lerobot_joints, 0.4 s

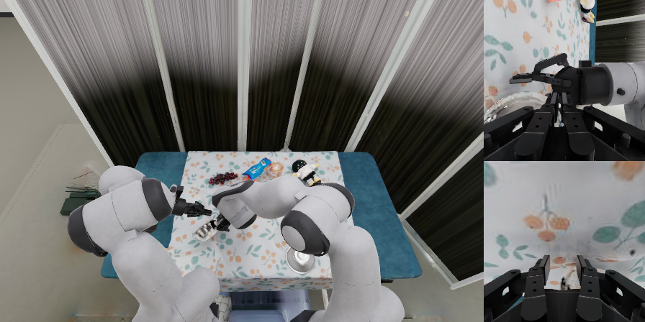R joints 30 33 18 -122 79 163 9, 395 209 33, -4 57 -82, -100 -8 -1, 34. L joints 43 17 -14 -140 -55 107 23, 398 252 130, 7 -90 -42, 0 -42 91, 5. Camera -102 68 1150, 62 4 -78, 7 -100 1
{"right_j1.pos": 30.2, "right_j2.pos": 33.0, "right_j3.pos": 17.6, "right_j4.pos": -121.5, "right_j5.pos": 78.6, "right_j6.pos": 163.0, "right_j7.pos": 8.8, "right_grip.pos": 40, "left_j1.pos": 43.0, "left_j2.pos": 17.2, "left_j3.pos": -14.0, "left_j4.pos": -139.8, "left_j5.pos": -55.3, "left_j6.pos": 106.7, "left_j7.pos": 23.0, "left_grip.pos": 6}

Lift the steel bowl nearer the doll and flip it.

{"right_j1.pos": 28.8, "right_j2.pos": 30.4, "right_j3.pos": 17.0, "right_j4.pos": -124.6, "right_j5.pos": 78.0, "right_j6.pos": 161.0, "right_j7.pos": 8.7, "right_grip.pos": 40, "left_j1.pos": 41.5, "left_j2.pos": 14.1, "left_j3.pos": -14.6, "left_j4.pos": -142.7, "left_j5.pos": -57.5, "left_j6.pos": 107.9, "left_j7.pos": 20.5, "left_grip.pos": 0}
